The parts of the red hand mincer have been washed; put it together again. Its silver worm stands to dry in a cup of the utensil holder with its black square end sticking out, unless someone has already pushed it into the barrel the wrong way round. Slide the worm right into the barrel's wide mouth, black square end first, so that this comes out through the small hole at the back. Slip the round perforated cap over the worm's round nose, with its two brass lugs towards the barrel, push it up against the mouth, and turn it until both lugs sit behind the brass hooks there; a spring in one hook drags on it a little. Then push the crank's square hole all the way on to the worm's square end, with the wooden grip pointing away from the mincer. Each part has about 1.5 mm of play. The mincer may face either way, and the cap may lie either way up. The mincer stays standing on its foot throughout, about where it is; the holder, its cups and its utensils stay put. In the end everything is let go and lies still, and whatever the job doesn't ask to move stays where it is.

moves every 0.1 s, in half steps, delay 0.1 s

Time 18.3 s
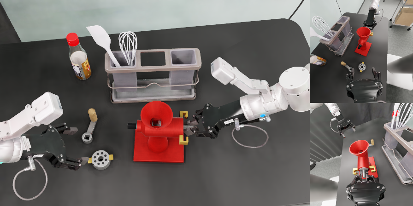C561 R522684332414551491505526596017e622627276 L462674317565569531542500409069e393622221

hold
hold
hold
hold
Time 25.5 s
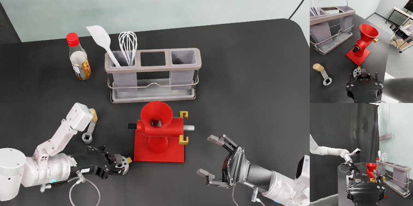C561 R530665309410473534536496593070e634635244 L483692316574559533557471423000e404641222

R504490498531520492500e495520459 L484508498509512509540
R502490498531522492500e492526453 L482508498509512509540
R504492500529524493500 L484506498509514509540
R504492500527522491500 L482508498507514509529
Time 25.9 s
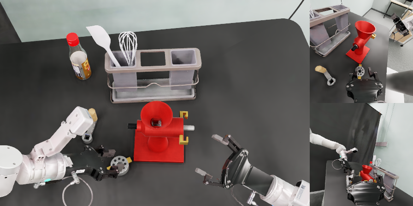C561 R530663309413471541548471583070e634638238 L480693316574561530551479417046e402638223

R504492500527522489500 L484508498507514507516
R504490498529522489500 L482508500509512507505
R504490498527522489500 L482508498509512509500
R504490500528522487500 L482508496507514509500
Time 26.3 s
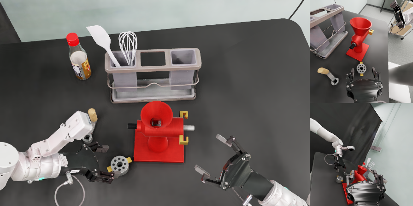C561 R531662309418469547557450566070e632641230 L477695316573563527543487411069e401637225

R504490498528522487500 L484508498507514507500
R504492498526522487500 L484510500509512507500
R502492498526522487500 L484512498509512507500
R502494498515514492500 L490508499503508504500
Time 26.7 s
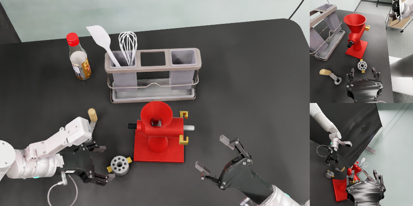C561 R532660309422467554559432544070e630643223 L475696315573565524535495406069e401635226

R502494498515514492500 L492508501503508504500
R502492498522520486500 L496512502507512507500
R502494498522520486500 L500512500507512507500
R502494498518516488500 L504508500505510505500
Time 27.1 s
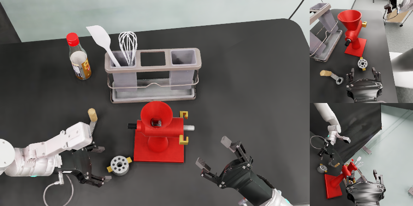C561 R532659309426466559556422526070e628644219 L473698315571567521528501404069e401635227

R502496500509510495500 L502504500502506502500
hold
hold
hold
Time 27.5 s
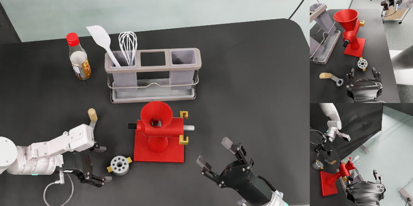C561 R532659309429466561555418518070e627645217 L474699315571568520525502403069e402636229

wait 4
L516514504
L529528510500502498500
L537534510
L535532510
L527524507
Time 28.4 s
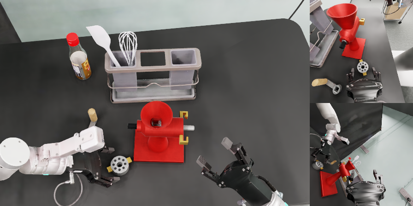C561 R532659309429465561555418518070e627645217 L479704317572567519524502403069e405639231

L520516504
L507508505500498500460
L504502502500500500460
L500500502500500500460
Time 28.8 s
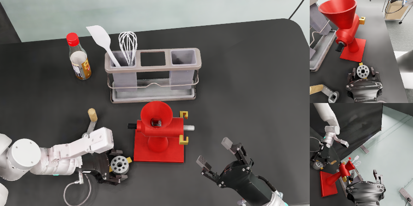C561 R532659309429465561555418518070e627645217 L482707318572567519524502403052e407641233

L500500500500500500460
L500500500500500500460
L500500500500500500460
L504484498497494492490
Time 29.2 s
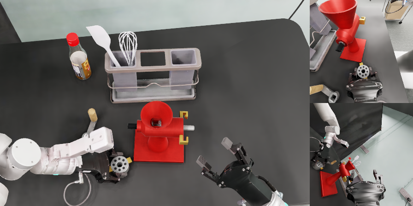C561 R532659309429465561555418518070e627645217 L482707318572567519524502403046e407641232

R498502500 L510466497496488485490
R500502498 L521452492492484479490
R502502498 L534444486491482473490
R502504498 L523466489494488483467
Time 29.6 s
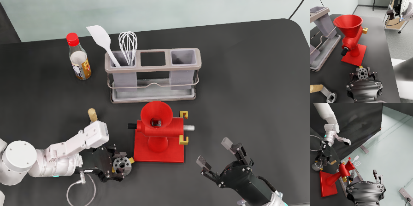C561 R532659309429465561555419518070e627645217 L486699317578558523532494405024e406642229

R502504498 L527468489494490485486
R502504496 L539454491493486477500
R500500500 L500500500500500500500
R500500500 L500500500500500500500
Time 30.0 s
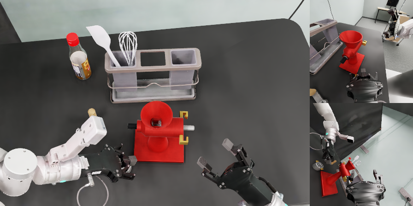C561 R533659308429465561555419518070e627645217 L492693315582550527538487408000e406643225

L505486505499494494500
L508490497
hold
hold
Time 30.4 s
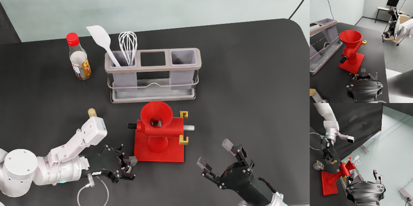C561 R533659308429466561555418518070e627645217 L492692315583549527539486409000e406643225

hold
R498498504504506500500 L492500503501506508500
R495498505506512499500 L483504506502510516500
R498500502506514497500 L469504510503516527500
R500502498506514497500 L461506507502520530500
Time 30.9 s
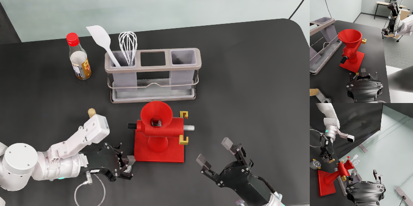C561 R532659309432464564555417512070e626646216 L490693315580556523535489407000e406641228

R500502498504508498500 L456502511502522530540
L459504509501520528540
L469502510502514518540
L475504505500512516540
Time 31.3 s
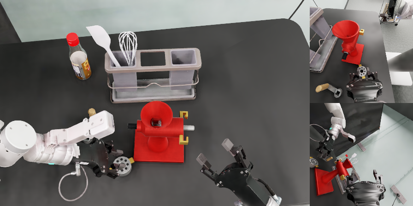C561 R533659309435463566555417508070e624647214 L482694316570570513522496403034e404637235

L478508501500512516529
L483504504500512514517
L485506504501510512505
L490504503501508508500
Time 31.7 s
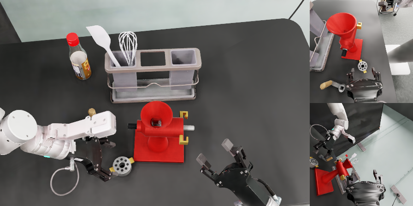C561 R532659309435463566555417507070e624647214 L478695317563578507514498401068e404634239

L494508501499510510500e497480524
L496512502498512514500e500476532
L496512503500512514500
L498506502499508506500
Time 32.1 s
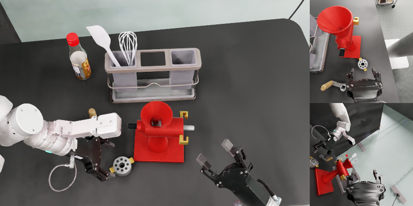C561 R532659309435463566555417508070e624647214 L477697317557582503507498400069e404632244

hold
hold
hold
hold
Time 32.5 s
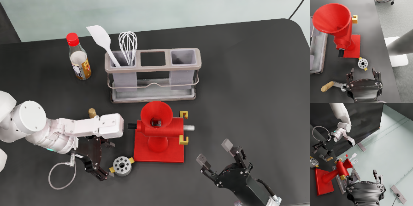C561 R532659309435463566555417508070e624647214 L477698317556583501505498400069e405631245

L512516499502500502500
L522530499504498502500
L519524494
L515522494
L514524500e505498511
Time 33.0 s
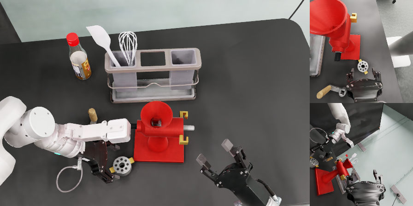C561 R532659309435463566555417508070e624647214 L480701317555584503506500400069e406633246

L514524498e505498511
L508518501
L510514501
L508514501
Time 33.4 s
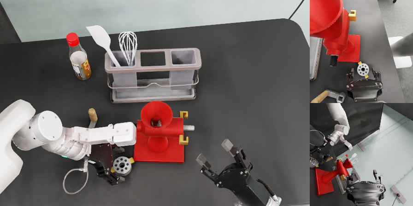C561 R532659309435463566555417508070e624647214 L482705317555584503506500400069e407633247

L506512499
L504512500
L502508500500500502460
L500504498500500502460
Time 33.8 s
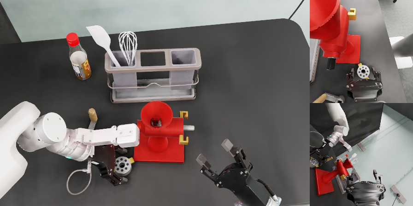C561 R532659309435463566555417508070e624647214 L484707317555584503506500400063e408634248

L500502500500500502460
L500500500502500500460
L500500500502500500460
L498500500500500500460
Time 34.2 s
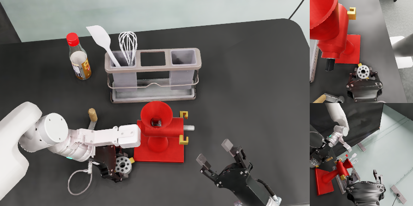C561 R532659309435463566555417508070e624647214 L484708317554584503506500400046e408634248

L498498500
L498498502
L498492502
L500488502
L502490502
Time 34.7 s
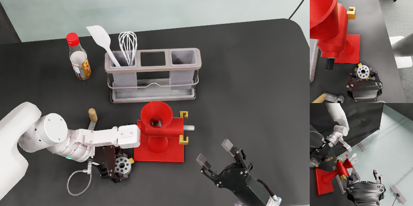C561 R532659309435463566555417508070e624647214 L483707317554584503506500400046e408634248

L502494500e495490505
Le496490503
hold
hold
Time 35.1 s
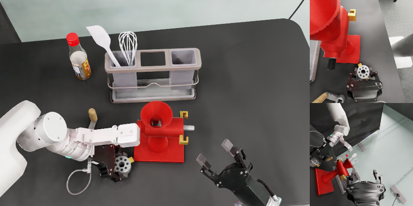C561 R532659309435463566555417508070e624647214 L483706317554584503506500400046e407633248

hold
L504486498499498494490
R498500500 L507474495497494488490
R500500500 L515464490496492483490
R500502498 L522460483494490479490
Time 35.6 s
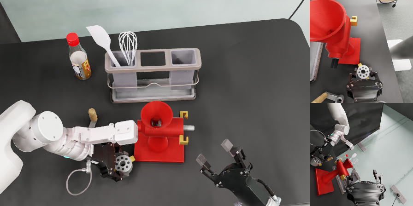C561 R532659309435463566555417508070e624647214 L485703316559581503508498400046e406633246

L531456479495490477490
R502502496 L533458478493490477490
R502502496 L539458476493490477490
R502502496 L539458478493490477490
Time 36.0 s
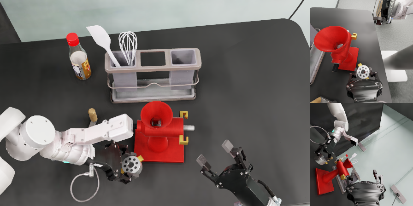C561 R533659309435463566555417507070e624647214 L492693312571570504514492401046e404633242

R502502496 L541458479491492477490
R502502496 L541458481491492477490
R504502497 L542456485491492477490
R504502498 L542456487491494477490
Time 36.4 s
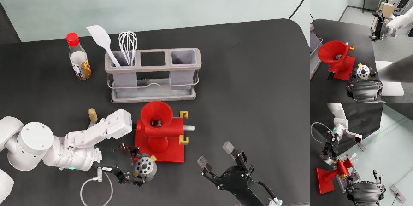C561 R533660308435463566555417508070e624647213 L500684309582557505518483403046e404635238

R502500498 L543456491491494477490
L545454493491494477490
R500498502 L545454497491494477490
R498496504 L544452501489496477490
